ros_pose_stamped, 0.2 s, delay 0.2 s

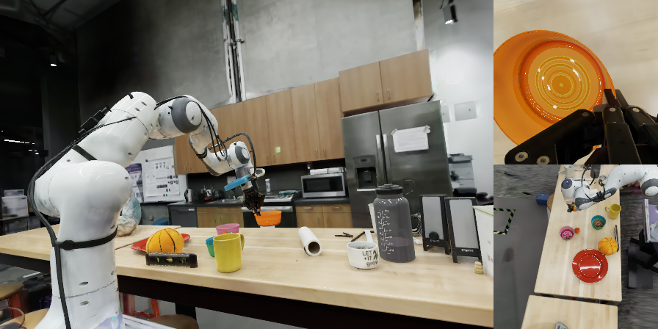R 715 -53 103, -7 -24 -97, 24 94 -25, 2. Camera -299 -553 291, 89 46 4, 46 -88 -11
pose: {position: {x: 0.7154, y: -0.0533, z: 0.1033}, orientation: {x: -0.123, y: -0.984, z: 0.124, w: 0.018}}
gripper: {position: 0.0022}

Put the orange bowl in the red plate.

pose: {position: {x: 0.7136, y: -0.0436, z: 0.1069}, orientation: {x: -0.142, y: -0.982, z: 0.124, w: 0.019}}
gripper: {position: 0.0002}
